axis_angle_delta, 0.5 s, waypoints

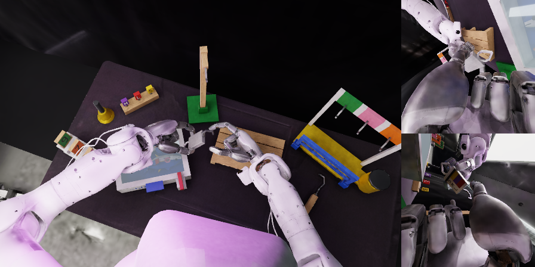R 469 74 147, -27 96 10, -91 -29 29, 63, tips -60 -58 199, -56 -132 199, -27 -77 97, -7 -80 91, 11 -88 81. L 443 139 135, -1 -75 -66, 91 27 -33, 43, tips -52 69 195, -52 124 196, -27 77 97, -6 80 92, 12 87 83. Camera 179 28 1032, 32 10 -94, 28 -96 0

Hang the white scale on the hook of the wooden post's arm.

right position: -0.6 3.2 0.2; rotation: 0.50 -0.20 0.84 2.1; gripper: 6.4; thumb: 0.0 -0.1 0.0; index: 0.0 0.0 0.0
left position: 0.0 0.0 0.0; gripper: 0.0; thumb: 0.0 0.0 0.0; index: 0.0 0.0 0.0
